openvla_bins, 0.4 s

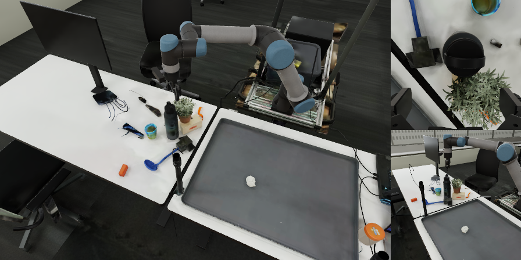R -112 -180 1210, -1 65 76, -48 -67 56, 85. Camera 1138, 0 -64 -77

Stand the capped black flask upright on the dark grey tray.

127 128 128 128 128 128 255
